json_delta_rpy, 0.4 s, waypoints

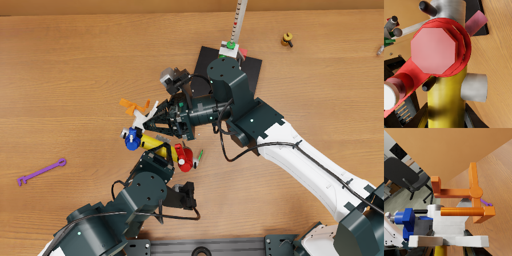R 262 120 303, -11 97 -21, 80 -4 -60, 25. L 210 97 266, 80 -30 -51, -33 48 -81, 28. Camera 34 43 928, 32 -1 -95, -3 -100 0

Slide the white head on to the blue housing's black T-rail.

{"right": {"position": {"x": -9.1, "y": 0.4, "z": 8.0}, "rotation": {"roll": 0.3, "pitch": -0.1, "yaw": 0.7}, "grip": 0.00}, "left": {"position": {"x": -0.1, "y": 0.3, "z": 0.7}, "rotation": {"roll": 0.1, "pitch": -0.2, "yaw": 0.2}, "grip": 0.00}}
